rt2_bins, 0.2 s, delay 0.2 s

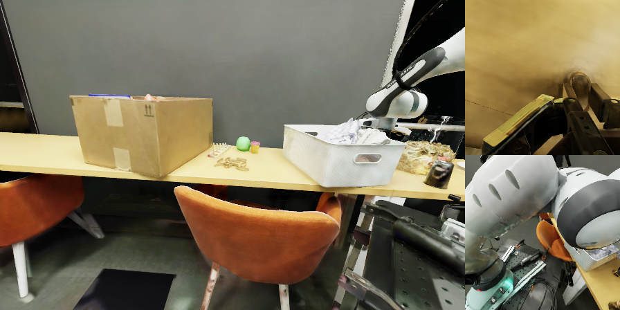R 410 -607 18, 0 -1 -100, -87 49 -1, 22. Camera 348 417 292, 63 -71 -31, -74 -68 5

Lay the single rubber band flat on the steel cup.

0 96 133 158 127 129 127 255
